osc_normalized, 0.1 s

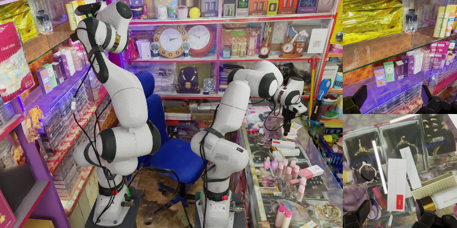R 508 -684 143, 0 0 -100, -98 20 0, 76. L 270 367 802, 51 76 -40, 83 -56 0, 89. Camera -889 -178 1111, 85 11 -52, 10 -99 -5

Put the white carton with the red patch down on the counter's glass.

[0.000, 0.000, -0.036, 0.000, 0.000, 0.000, -0.70, 0.000, 0.000, 0.000, 0.000, 0.000, 0.000, -1.00]
